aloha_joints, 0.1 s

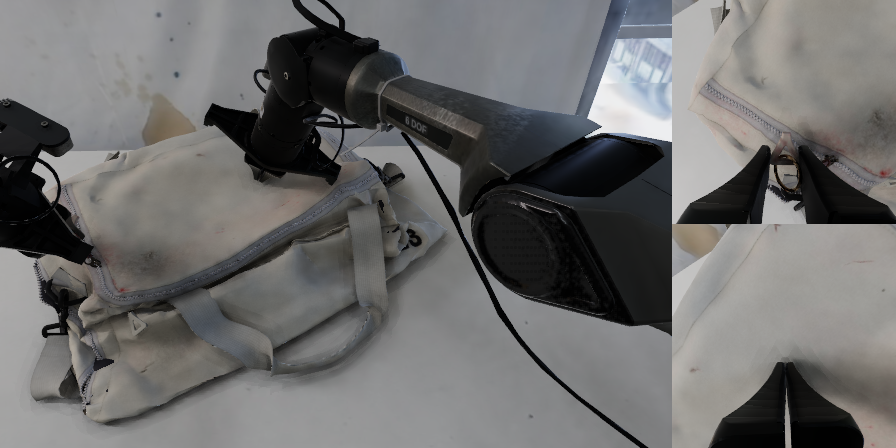R joints 37 141 -134 1 51 50, 507 73 127, 48 34 -81, -11 -89 -45, 0. L joints -3 88 -51 -11 23 37, 379 275 132, 56 -5 -83, -42 -87 -24, 22. Camera -2 -25 449, 78 1 -63, 0 -100 -1
[-0.057, 1.540, -0.886, -0.197, 0.394, 0.647, 0.22, 0.646, 2.469, -2.330, 0.020, 0.884, 0.866, 0.00]

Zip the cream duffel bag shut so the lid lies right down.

[-0.005, 1.625, -1.046, -0.113, 0.471, 0.686, 0.00, 0.655, 2.480, -2.322, 0.022, 0.903, 0.876, 0.00]
